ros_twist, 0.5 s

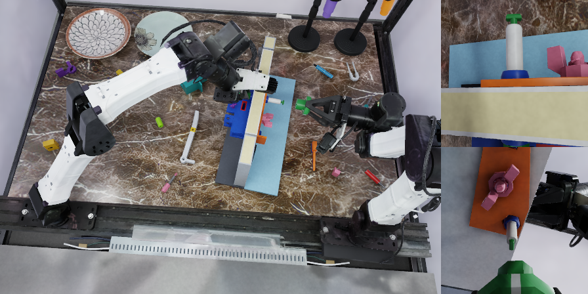R 289 -240 174, 17 99 1, -29 4 95, 45. L 310 -75 181, 15 -52 -84, -95 15 -26, 16. Camera -156 -26 926, 39 1 -92, 6 -100 2

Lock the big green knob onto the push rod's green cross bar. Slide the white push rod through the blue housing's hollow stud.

right_twist: {linear: {x: 0.002, y: 0.028, z: -0.001}, angular: {x: 0.00, y: 0.01, z: 0.00}}
right_gripper: {position: 0.034}
left_twist: {linear: {x: 0.001, y: 0.000, z: 0.002}, angular: {x: -0.01, y: 0.01, z: -0.01}}
left_gripper: {position: 0.000}
